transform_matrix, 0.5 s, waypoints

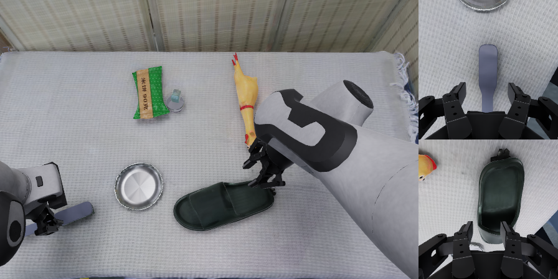R 423 -137 121, -19 46 -87, -97 -24 9, 40. L 328 343 112, 0 0 -100, -92 -40 0, 60. Camera 208 -28 863, 38 0 -92, 1 -100 1
right matrix: 0.170 -0.966 -0.194 0.423 -0.857 -0.242 0.455 -0.137 -0.487 0.089 -0.869 0.121; gripper: 0.040
left matrix: 0.399 -0.917 0.001 0.328 -0.917 -0.399 0.001 0.343 0.000 -0.001 -1.000 0.112; gripper: 0.060

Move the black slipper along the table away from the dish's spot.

right matrix: 0.171 -0.966 -0.194 0.417 -0.855 -0.243 0.458 -0.074 -0.489 0.087 -0.868 0.046
left matrix: 0.399 -0.917 0.001 0.328 -0.917 -0.399 0.001 0.343 0.000 -0.001 -1.000 0.113
